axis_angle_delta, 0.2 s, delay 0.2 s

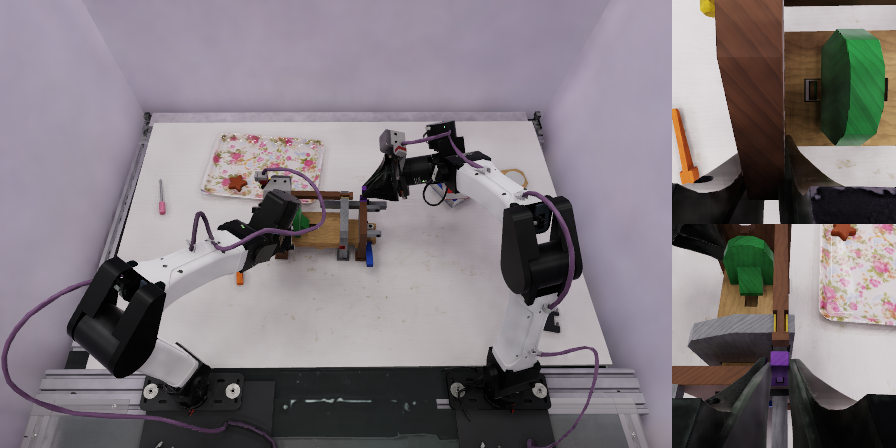R 391 -50 163, 2 96 -28, 100 -2 -1, 11. L 320 147 85, 71 -1 -70, -3 -100 -1, 14. Camera -189 24 952, 53 -1 -85, 0 -100 0

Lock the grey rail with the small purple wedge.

right position: 0.0 -0.1 -0.8; rotation: -0.67 0.66 -0.34 0.1; gripper: 0.0
left position: 0.0 0.0 0.0; gripper: 0.0
